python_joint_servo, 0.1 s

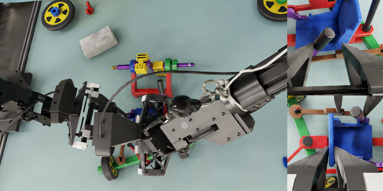R joints 23 8 21 -31 38 39, -113 -24 117, 14 52 -84, 99 0 17, 6. L joints -16 3 51 148 23 -158, -75 51 89, -3 -84 -55, -100 5 -1, 35. Camera -244 -205 707, 34 29 -89, 10 -96 -27
right.servo_j([0.401, 0.144, 0.366, -0.534, 0.668, 0.685])
right.gripper.move(0.006)
left.servo_j([-0.286, 0.055, 0.886, 2.581, 0.399, -2.751])
left.gripper.move(0.035)

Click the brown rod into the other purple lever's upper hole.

right.gripper.move(0.002)
left.servo_j([-0.271, 0.047, 0.863, 2.609, 0.410, -2.780])
left.gripper.move(0.034)
